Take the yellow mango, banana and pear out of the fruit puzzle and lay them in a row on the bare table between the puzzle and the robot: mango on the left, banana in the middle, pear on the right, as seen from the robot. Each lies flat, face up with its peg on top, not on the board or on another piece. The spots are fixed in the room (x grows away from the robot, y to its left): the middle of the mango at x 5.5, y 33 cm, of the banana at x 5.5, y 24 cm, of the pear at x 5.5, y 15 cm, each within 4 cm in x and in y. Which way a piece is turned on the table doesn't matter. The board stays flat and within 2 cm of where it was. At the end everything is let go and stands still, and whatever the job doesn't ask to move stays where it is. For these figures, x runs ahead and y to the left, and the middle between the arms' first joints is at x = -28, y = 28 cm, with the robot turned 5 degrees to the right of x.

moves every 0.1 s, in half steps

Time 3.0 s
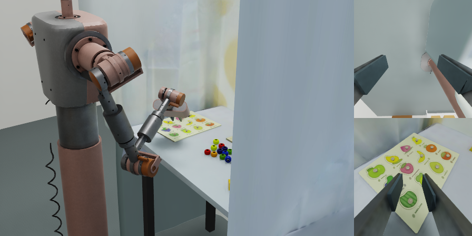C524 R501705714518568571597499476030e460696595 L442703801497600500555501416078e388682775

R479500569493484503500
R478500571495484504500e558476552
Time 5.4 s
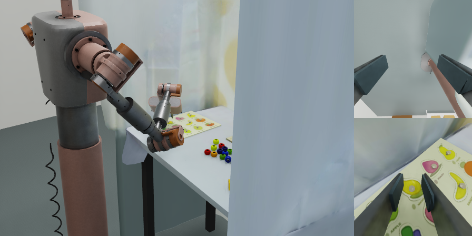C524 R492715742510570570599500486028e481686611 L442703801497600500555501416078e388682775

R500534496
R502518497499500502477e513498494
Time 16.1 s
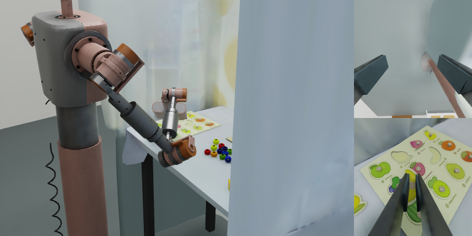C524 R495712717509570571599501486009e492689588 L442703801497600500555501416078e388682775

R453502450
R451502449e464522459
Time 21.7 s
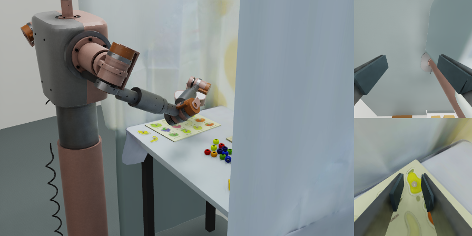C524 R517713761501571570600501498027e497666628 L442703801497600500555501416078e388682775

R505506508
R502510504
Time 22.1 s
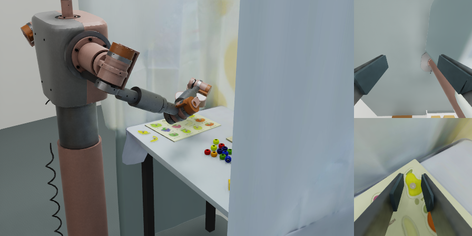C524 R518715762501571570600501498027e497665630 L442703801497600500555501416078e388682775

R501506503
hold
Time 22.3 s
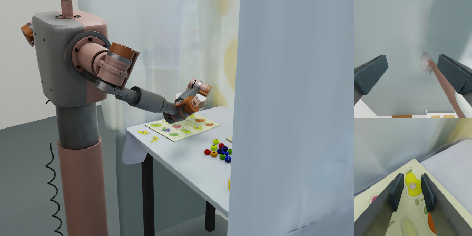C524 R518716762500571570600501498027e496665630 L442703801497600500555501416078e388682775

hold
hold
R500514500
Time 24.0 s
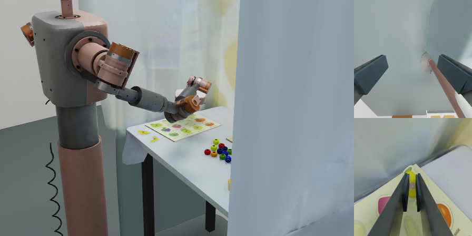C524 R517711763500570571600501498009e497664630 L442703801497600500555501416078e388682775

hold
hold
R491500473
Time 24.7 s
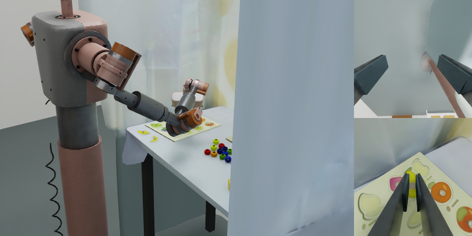C524 R513711749500570571600501498009e499673616 L442703801497600500555501416078e388682775

R477502430
R478502433
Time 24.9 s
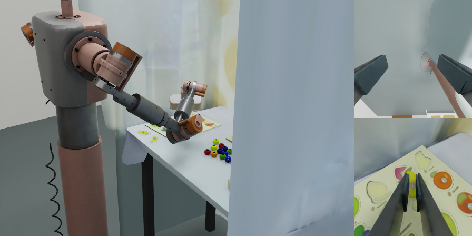C524 R511711744500570571600501498009e499676611 L442703801497600500555501416078e388682775

R476502432
R476502432
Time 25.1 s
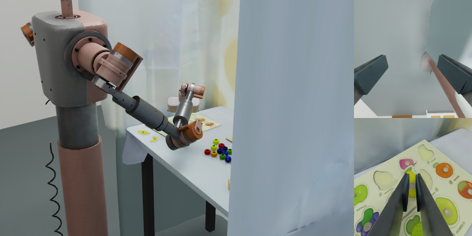C524 R508711735500570571600501498009e499680604 L442703801497600500555501416078e388682775

R478502433
R478502433
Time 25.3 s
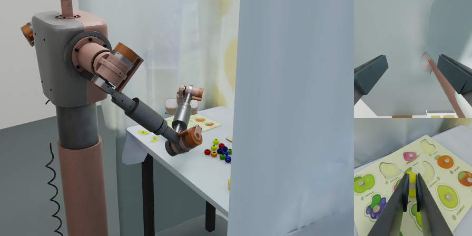C524 R506711729500570571600501498009e498683597 L442703801497600500555501416078e388682775

R476500432
R477500434
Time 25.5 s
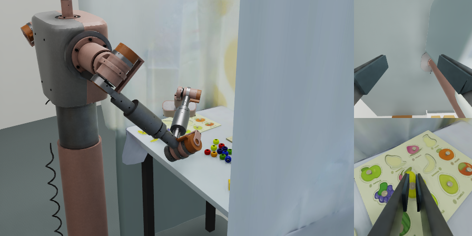C524 R503711722500570571600501498009e498685591 L442703801497600500555501416078e388682775

R478502433
R477502430
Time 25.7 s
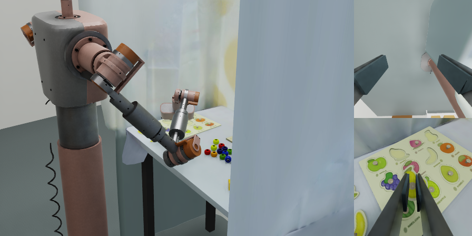C524 R501711715500570571600501498009e497687585 L442703801497600500555501416078e388682775

R477502430
R478500433
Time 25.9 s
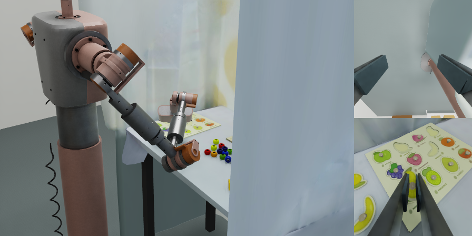C524 R499711708501570571600501498009e495688578 L442703801497600500555501416078e388682775

R477500434
R476502432
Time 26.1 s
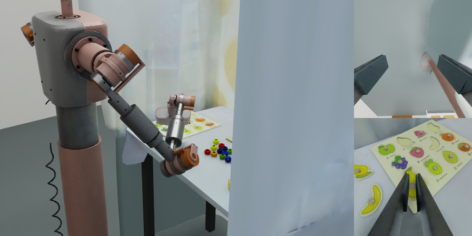C524 R496711701501570571600501498009e494689572 L442703801497600500555501416078e388682775

R476502432
R477502430
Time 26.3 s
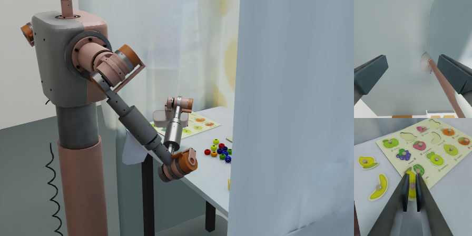C524 R494711694501570571600501498009e493689565 L442703801497600500555501416078e388682775

R476502432
R479506438
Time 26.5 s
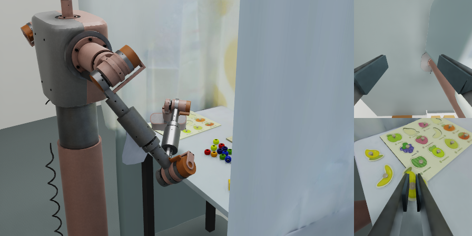C524 R492712688501570571600501498009e491689558 L442703801497600500555501416078e388682775

R483510447
R486510458
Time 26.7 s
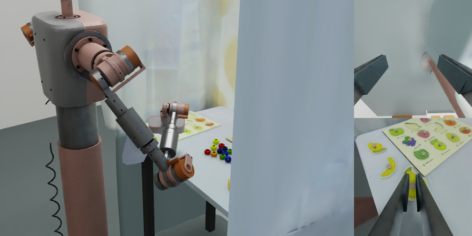C524 R491713684501571571600501498009e490689554 L442703801497600500555501416078e388682775

R488516469e474502465
R492520479e475504475
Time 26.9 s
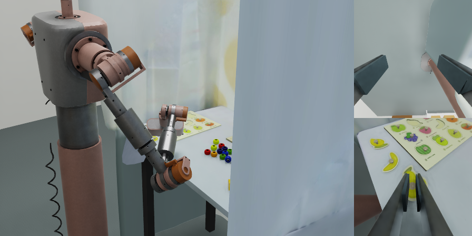C524 R489714680500571571600501498009e487689550 L442703801497600500555501416078e388682775

R495518485
R496514488
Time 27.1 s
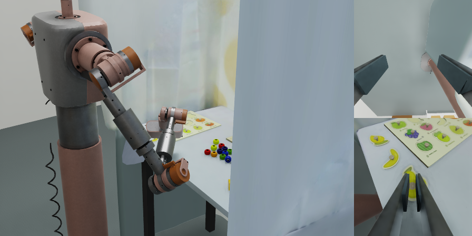C524 R488716679500570571600501498009e486689548 L442703801497600500555501416078e388682775

R498510492
R499512494
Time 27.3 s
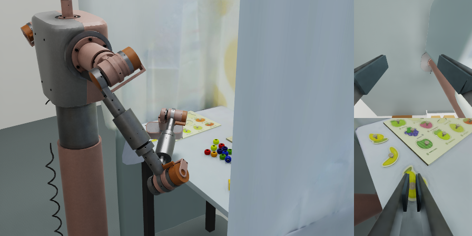C524 R488717678501570571600501498009e485689546 L442703801497600500555501416078e388682775

R499514497
R498514499
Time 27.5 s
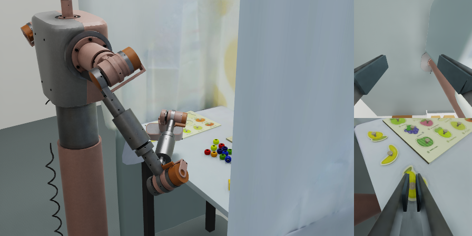C524 R488718678501570571600501498009e485689546 L442703801497600500555501416078e388682775

R498514499
R500508500500500500519
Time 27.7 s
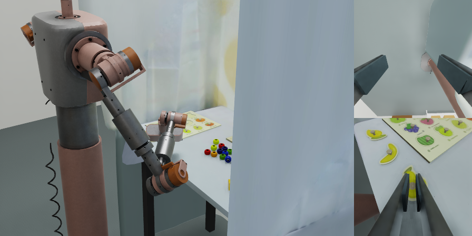C524 R488719678501570571600501498009e485689546 L442703801497600500555501416078e388682775

R500502500498500499519e491504504
R500500500498500499507e491504504
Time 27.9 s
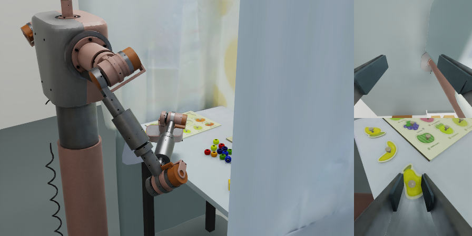C524 R489720678501571571600501498028e484689546 L442703801497600500555501416078e388682775

hold
hold
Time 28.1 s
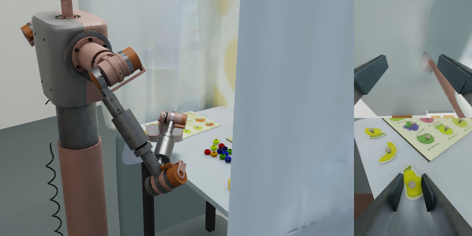C524 R489720678501571571600501498028e484689546 L442703801497600500555501416078e388682775

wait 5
R499480497
R499462497
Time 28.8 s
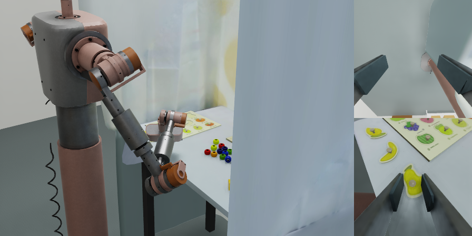C524 R488718677501571570600501498028e484689546 L442703801497600500555501416078e388682775

R499440478502500501506
R500428458502500501506
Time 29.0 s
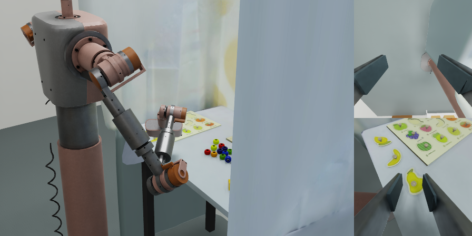C524 R488713676500571571600501498032e485689546 L442703801497600500555501416078e388682775

R502436436501500498508
R500448423501500498506e493476435
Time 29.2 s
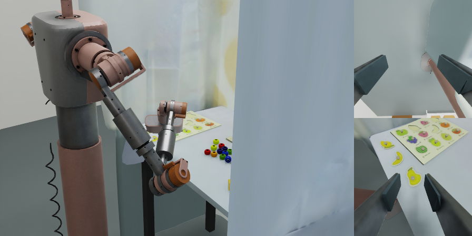C524 R488704668501570571600501498038e487686540 L442703801497600500555501416078e388682775

R501472452e487488459
R500492484
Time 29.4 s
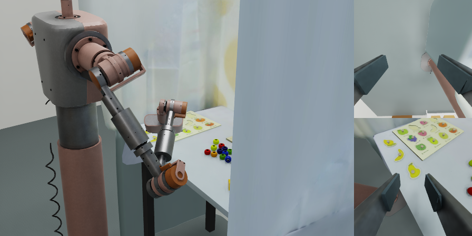C524 R488702663501570571600501498039e485685536 L442703801497600500555501416078e388682775

hold
hold
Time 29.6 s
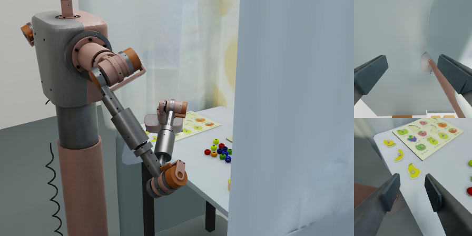C524 R488702663501570571600501498039e485685536 L442703801497600500555501416078e388682775

hold
hold
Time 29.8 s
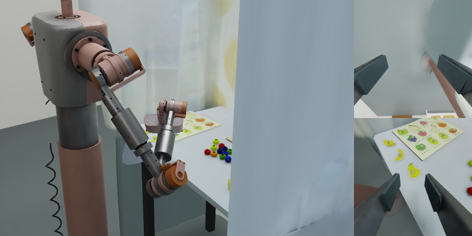C524 R488702663501570571600501498039e485685536 L442703801497600500555501416078e388682775

hold
hold
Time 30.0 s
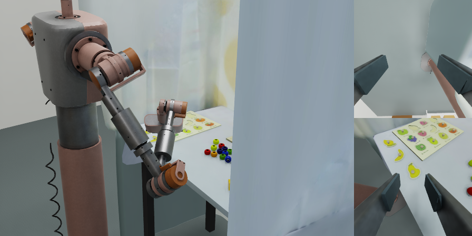C524 R488702663501570571600501498039e485685536 L442703801497600500555501416078e388682775

hold
hold
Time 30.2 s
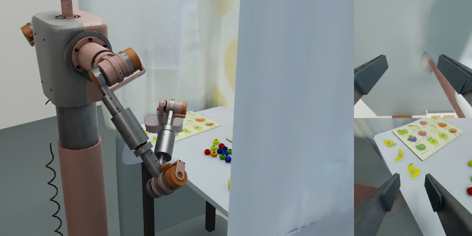C524 R488702663501570571600501498039e485685536 L442703801497600500555501416078e388682775

hold
hold
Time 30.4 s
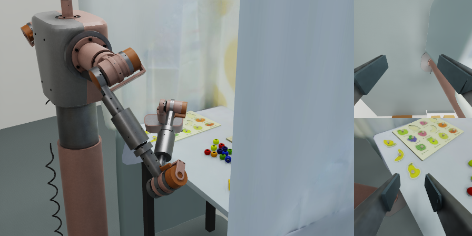C524 R488702663501570571600501498039e485685536 L442703801497600500555501416078e388682775

hold
hold
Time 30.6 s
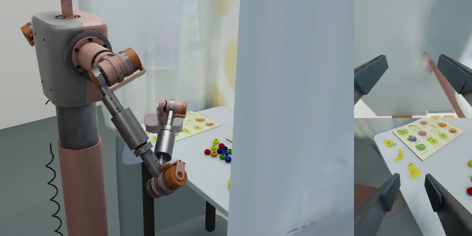C524 R488702663501570571600501498039e485685536 L442703801497600500555501416078e388682775

done
